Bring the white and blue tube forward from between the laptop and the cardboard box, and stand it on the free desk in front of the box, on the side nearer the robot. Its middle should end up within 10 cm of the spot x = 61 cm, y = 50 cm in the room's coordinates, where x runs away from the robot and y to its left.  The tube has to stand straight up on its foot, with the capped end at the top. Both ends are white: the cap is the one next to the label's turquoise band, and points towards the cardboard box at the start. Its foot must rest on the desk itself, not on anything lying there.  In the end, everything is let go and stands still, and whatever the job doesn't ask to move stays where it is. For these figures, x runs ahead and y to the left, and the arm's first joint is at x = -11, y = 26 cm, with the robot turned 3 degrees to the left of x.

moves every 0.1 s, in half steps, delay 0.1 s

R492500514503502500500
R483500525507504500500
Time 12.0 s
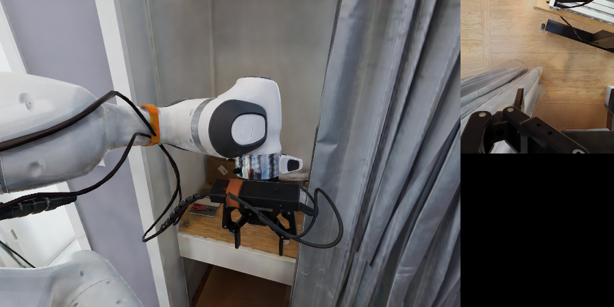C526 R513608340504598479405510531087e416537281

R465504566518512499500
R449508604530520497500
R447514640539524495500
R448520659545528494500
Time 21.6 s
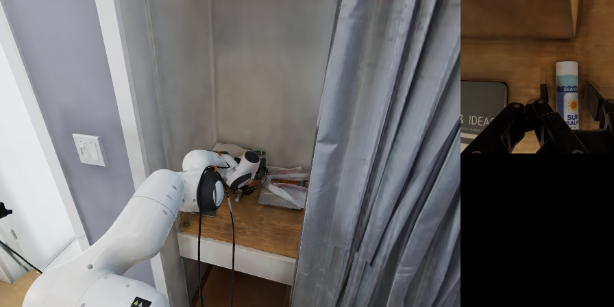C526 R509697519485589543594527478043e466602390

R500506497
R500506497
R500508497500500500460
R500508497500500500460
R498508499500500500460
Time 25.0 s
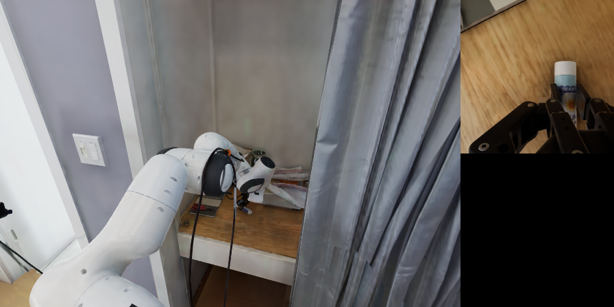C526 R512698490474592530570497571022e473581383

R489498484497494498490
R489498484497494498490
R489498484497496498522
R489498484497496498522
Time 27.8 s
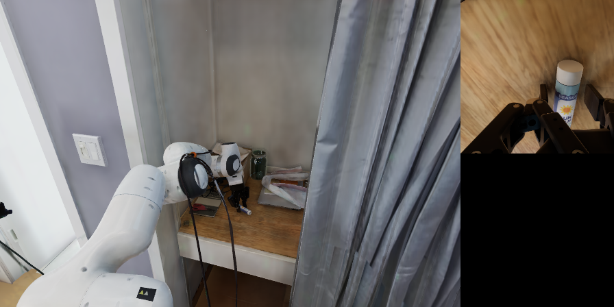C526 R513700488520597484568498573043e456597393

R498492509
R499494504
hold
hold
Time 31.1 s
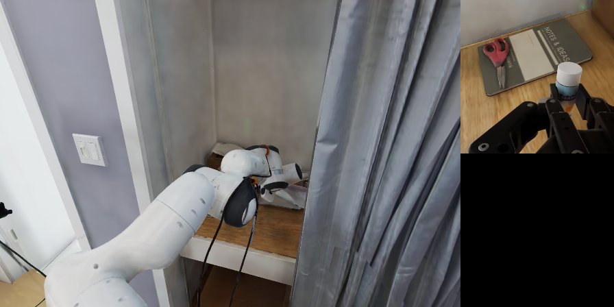C526 R505678495430559539557513581022e489595377

R498514526551508536490
R502508524539506525490
R503502522530506517490
R503494520522506511490
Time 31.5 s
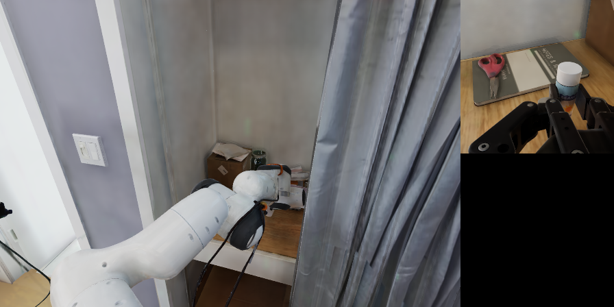C526 R504683497421534552556504583022e494608374

R502488517514504508490
R502486514511504506490
R503486512509504504490
R503490510506504505490
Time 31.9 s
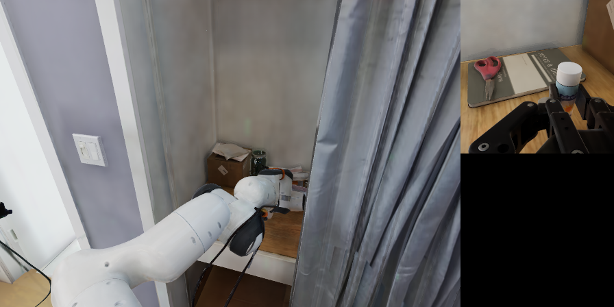C526 R504683498421530554557502582022e495612374

R503492510506504505490
R502496507505502504490
R502498504
hold
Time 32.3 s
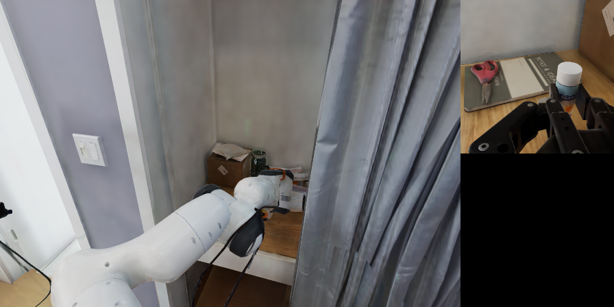C526 R504682499421528555558501582022e495612374

hold
hold
R500504500
R498512499
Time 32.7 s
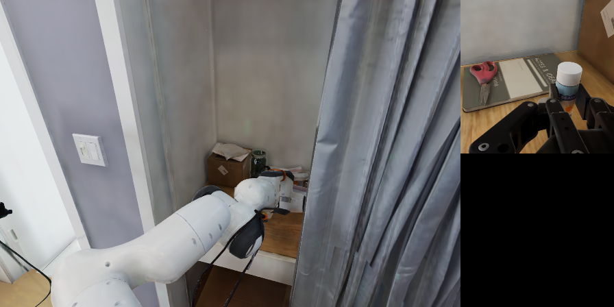C526 R505682499421526556558500582022e495614374

R498516499
R497520500
R497518500
R497516500
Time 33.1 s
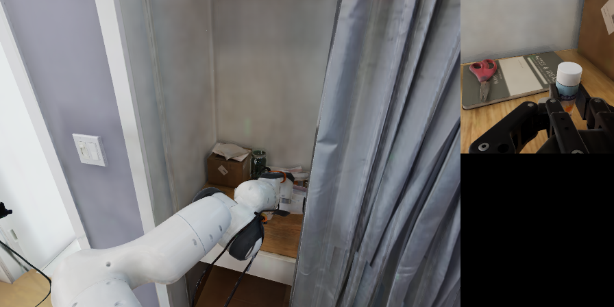C526 R505684499421526556558501581022e495615374

R496516502
R496514502
R496512502
R496508502
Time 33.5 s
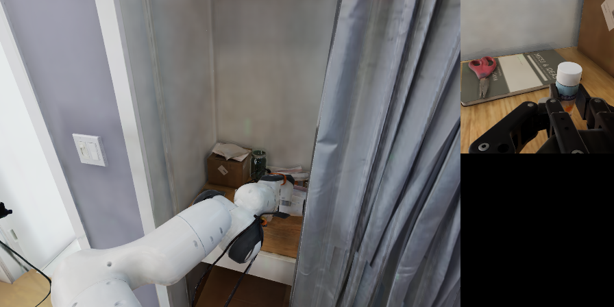C526 R505685499421525556558501581022e494617374

R496508502
R495508504
R495508504
R494508501
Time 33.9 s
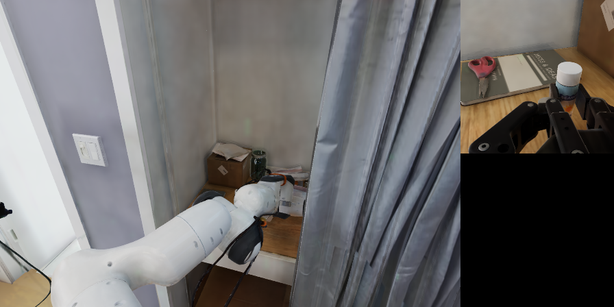C526 R505685499421525556558500581022e494618374

R497508500
R498508499
R501508498
R502508497
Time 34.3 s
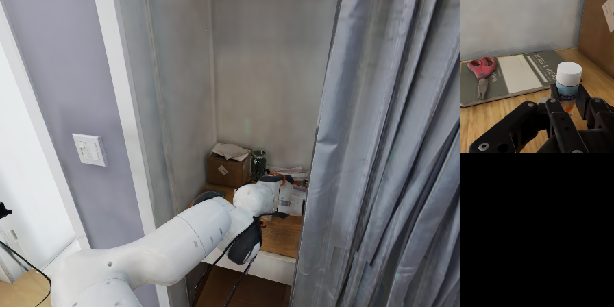C526 R504685499421525556558500582022e494619374

R502506497497500498540
R502506497497500498540
R502506497497500498540
R500500500497502500540
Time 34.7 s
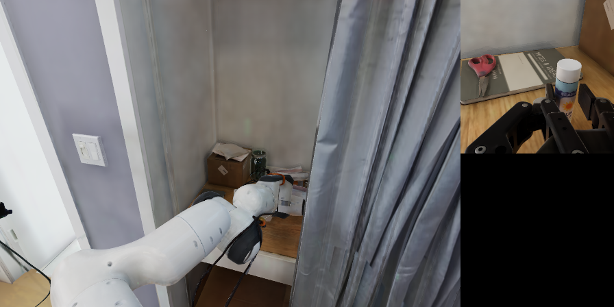C526 R504686499421526556557500582035e494619374

R504490498495498496540
R509482494493496492540
R520462487489490482531
R526440482483484472523
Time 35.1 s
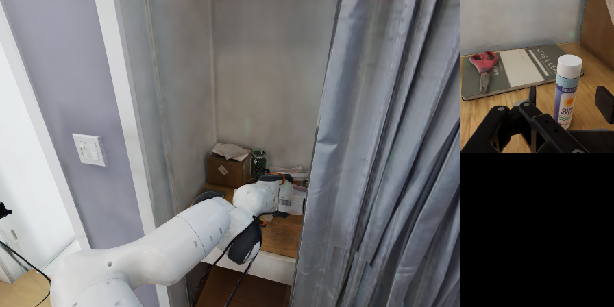C526 R505687498421529554557500582068e494618374

R526420479481480468514
R521408478479480469506
R513422480484484475500
R504442481488488483500
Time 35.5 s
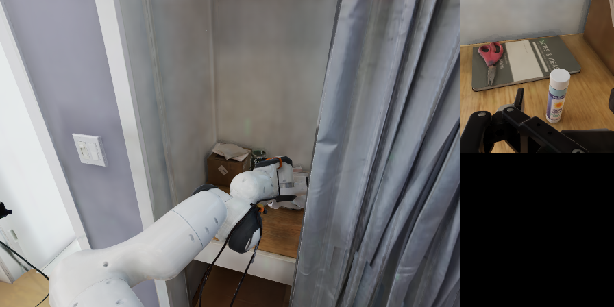C526 R510679497423544546551499586087e493612375

R499468482492490494500
R494488481496494499500e501484498
R496496482496496502500e502490497
R496496485
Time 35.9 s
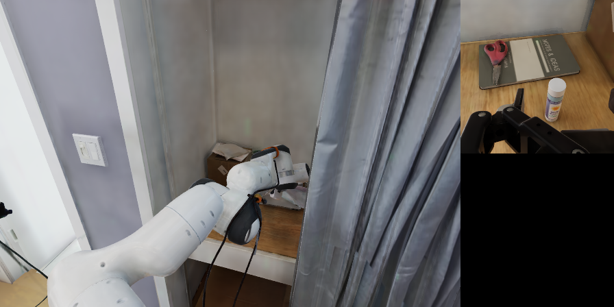C526 R511672496425552541548499588087e492607376

R492494487
R491492488
R494492491
R496492492
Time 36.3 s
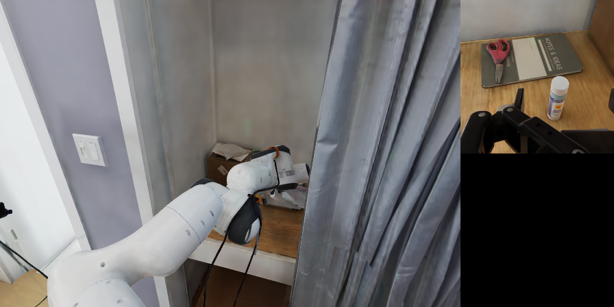C526 R511673495425552540547500588087e492607376

R499492494
R501494496
R500494497
hold
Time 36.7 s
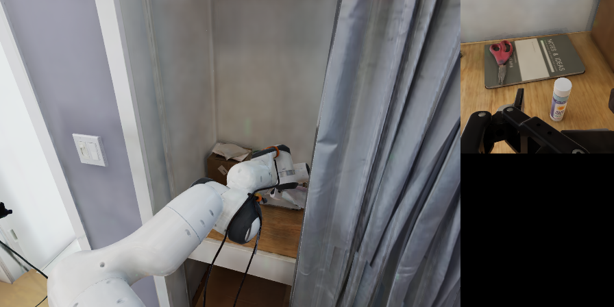C526 R510672495424552539546501589087e492606376

hold
hold
hold
hold
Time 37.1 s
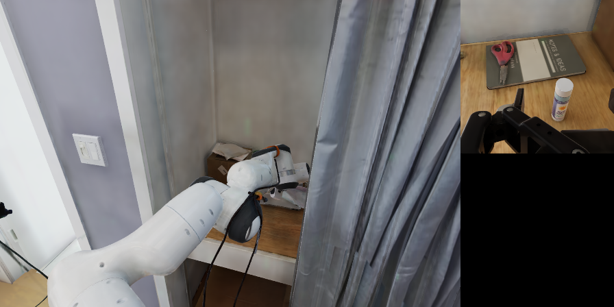C526 R510672494424552539546501589087e492605376

hold
hold
hold
hold
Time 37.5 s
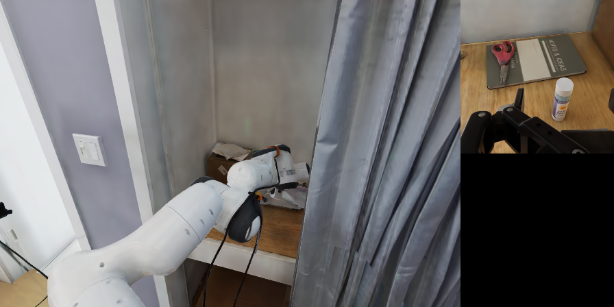C526 R510672494424552539546501589087e492605376

hold
hold
hold
hold
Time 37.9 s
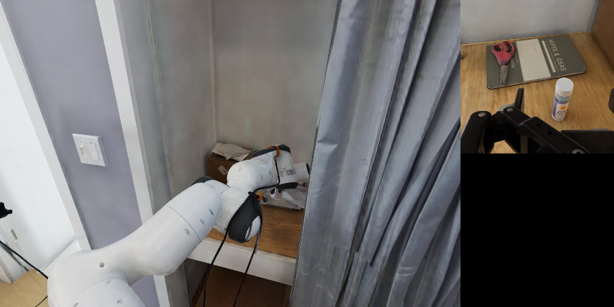C526 R510672494424552539546501589087e492605376

hold
hold
hold
hold
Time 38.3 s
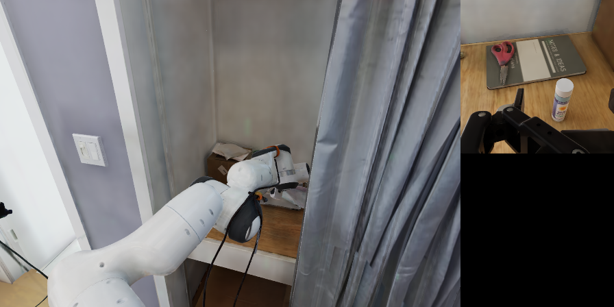C526 R510672494424552539546501589087e492605376

done
